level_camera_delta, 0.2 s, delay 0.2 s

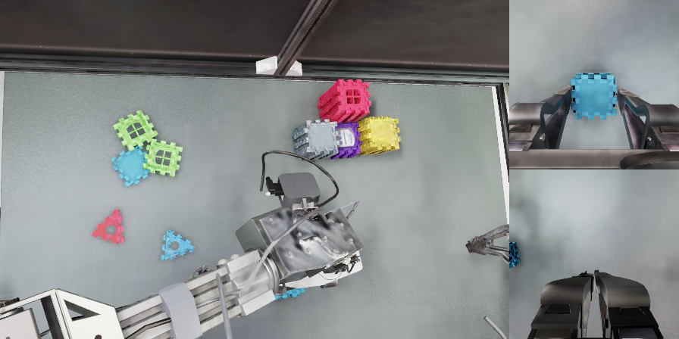R 448 608 10, -43 90 6, 90 43 7, 0. L 182 662 -33, 1 97 -24, -99 -1 -10, 49. Camera 713, 20 96 17, 98 -20 0

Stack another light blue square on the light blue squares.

L500498500500500500495
